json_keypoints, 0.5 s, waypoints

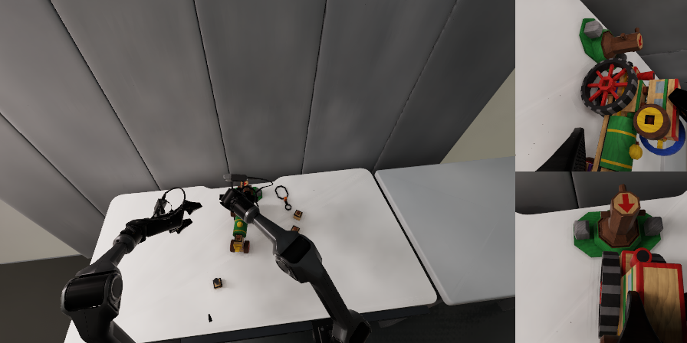R 501 -15 186, 60 -11 -79, -18 -98 0, 31. L 435 169 202, 55 -65 -53, 17 -54 83, 90. Camera -75 -47 1007, 65 -4 -76, -9 -100 -3
{"right": {"points": [429.0, -2.1, 281.2, 506.0, 10.1, 186.5, 496.9, -40.0, 186.4]}, "left": {"points": [369.3, 246.9, 265.6, 444.6, 139.9, 247.3, 425.6, 199.0, 156.1]}}

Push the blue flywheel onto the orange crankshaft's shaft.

{"right": {"points": [428.9, -2.1, 279.4, 503.2, -5.1, 184.6, 499.6, -24.8, 184.6]}, "left": {"points": [369.2, 246.9, 265.5, 444.6, 139.8, 247.6, 425.7, 199.1, 155.9]}}
